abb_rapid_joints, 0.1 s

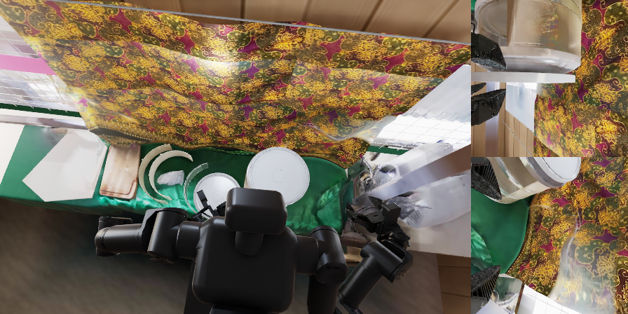R joints 35 -8 -59 -139 -5 44 73, 261 -446 360, 75 30 -59, 35 -94 -4, 95. L joints 6 60 -72 -133 104 -29 -19, 231 -23 348, 64 -77 0, 1 1 100, 32. Camera -32 41 1500, 34 2 -94, 12 -99 2
T_ROB_R: MoveAbsJ [34.8,-7.5,-59.0,-138.6,-5.0,44.3,73.1], vmax, fine, tool0;
T_ROB_R: g_MoveTo 94.6;
T_ROB_L: MoveAbsJ [6.4,59.5,-72.4,-132.8,104.1,-28.5,-19.3], vmax, fine, tool0;
T_ROB_L: g_MoveTo 32.3;

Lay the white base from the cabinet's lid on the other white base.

T_ROB_L: MoveAbsJ [4.5,57.2,-71.9,-132.4,103.9,-27.8,-16.5], vmax, fine, tool0;
T_ROB_L: g_MoveTo 32.1;
